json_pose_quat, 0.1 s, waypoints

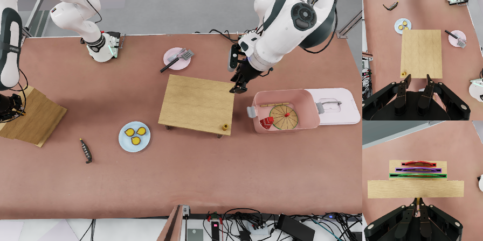R 547 -721 289, -10 -16 -98, -92 39 3, 9. L 475 236 382, -5 -24 -97, -98 18 0, 50. Camera 869 35 1046, -34 -2 -94, 0 100 -2
{"right": {"position": [0.547, -0.721, 0.289], "rotation": [0.085, 0.551, -0.829, 0.038], "gripper": 0.009}, "left": {"position": [0.475, 0.236, 0.382], "rotation": [0.096, 0.635, -0.763, 0.077], "gripper": 0.050}}

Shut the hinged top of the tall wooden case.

{"right": {"position": [0.542, -0.728, 0.295], "rotation": [0.009, 0.556, -0.831, 0.005], "gripper": 0.000}, "left": {"position": [0.474, 0.236, 0.382], "rotation": [0.094, 0.636, -0.763, 0.074]}}
